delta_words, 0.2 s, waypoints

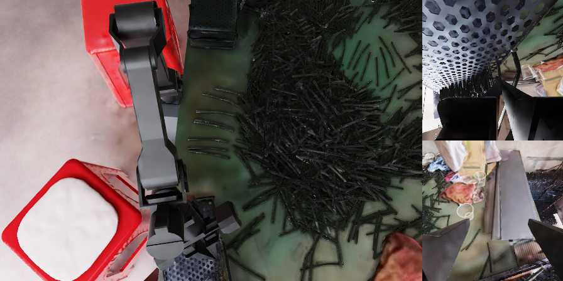R 169 480 -350, 75 66 -8, -10 -1 -99, 86. L 5 617 -87, 48 63 -61, 86 -20 47, 2. Camera 747, 0 97 26, 100 0 0

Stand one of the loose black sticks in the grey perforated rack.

R right 0 L down 5 tipaway 0 close 2
